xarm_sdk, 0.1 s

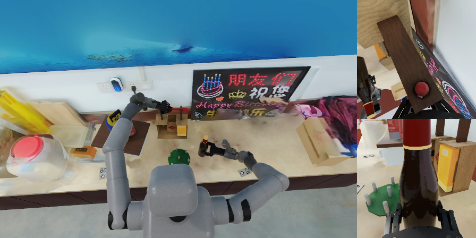R 426 -191 103, 35 93 -8, 94 -35 1, 57. L 640 21 274, 19 -71 -68, 93 -9 36, 14. Camera -85 -13 1249, 55 -1 -83, -5 -100 -2
right.set_servo_cartesian([426.4, -191.1, 103.1, 174.9, -85.4, 74.3])
right.set_gripper_position(669)
left.set_servo_cartesian([640.5, 20.9, 274.2, 151.9, 39.8, 65.4])
left.set_gripper_position(159)

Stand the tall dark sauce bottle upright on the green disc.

right.set_servo_cartesian([425.7, -191.3, 101.5, 178.0, -85.3, 71.3])
right.set_gripper_position(253)
left.set_servo_cartesian([640.7, 21.0, 274.4, 151.8, 39.8, 65.5])
left.set_gripper_position(0)
